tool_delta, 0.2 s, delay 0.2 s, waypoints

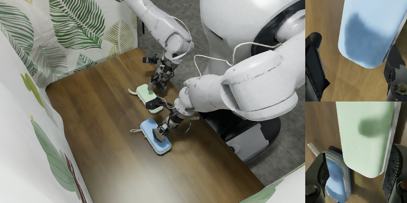R 2 788 627, -48 83 -30, 71 56 43, 58. L 35 787 386, -44 88 -18, 62 44 66, 58. Camera 873, -1 82 57, 100 1 0

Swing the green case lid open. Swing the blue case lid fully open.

R501500500500500500501 L511512498505505514499
